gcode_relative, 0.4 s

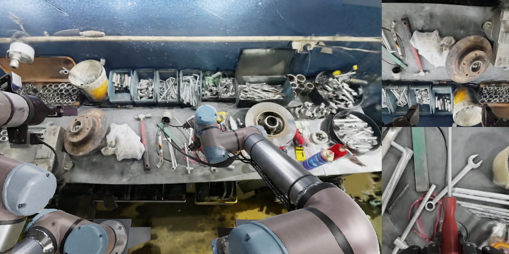R 396 -77 83, 0 0 -100, 61 -79 0, 24. L 369 379 440, 50 2 -87, -3 100 0, 88. Camera 52 -14 973, 45 -2 -89, 0 -100 2

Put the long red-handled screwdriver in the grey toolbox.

T1 G91 G1 X62.0 Y-76.6 Z37.7 A0.0 B0.3 C9.2 S0.0
